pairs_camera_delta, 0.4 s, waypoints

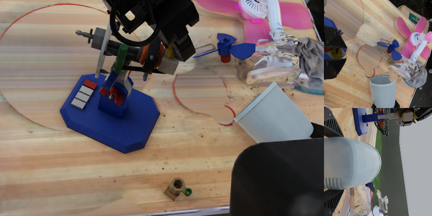R 267 59 986, -74 -62 28, 65 -54 53, 95. L 22 -103 760, 13 21 97, 63 74 -25, 20. Camera 850, 21 -50 -84

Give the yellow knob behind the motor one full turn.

R: position x=+0 y=-1 z=-1 rotation rx=+0.2 ry=+0.0 rz=+0.1 grip=-11 | L: position x=+1 y=-8 z=+6 rotation rx=-5.0 ry=+10.1 rz=+18.5 grip=-11
